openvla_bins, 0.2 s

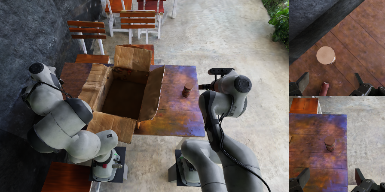R 382 -49 993, 3 -1 100, 100 0 -3, 87. L -610 -37 1159, -21 28 94, 71 -62 34, 87. Camera 1242, 0 -49 -87

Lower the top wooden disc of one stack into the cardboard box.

128 128 128 128 128 128 254 114 133 141 128 128 128 253
